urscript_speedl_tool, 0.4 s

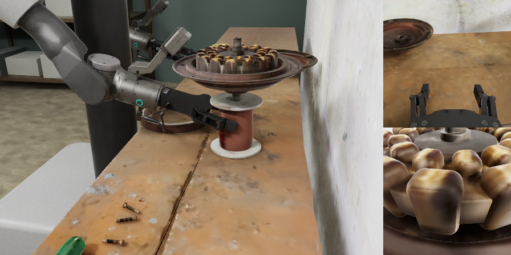R 69 267 683, 95 27 -16, -16 0 -99, 72. L -5 258 1147, 91 28 -31, -33 1 -94, 72. Camera 330, -1 39 92, 100 3 0

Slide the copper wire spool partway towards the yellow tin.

speedl(in_tool([0.004, 0.000, 0.016, 0.00, 0.00, 0.00]), a=5) # right
rq_move(7) # right
speedl(in_tool([0.000, 0.000, 0.000, 0.00, 0.00, 0.00]), a=5) # left
rq_move(0) # left
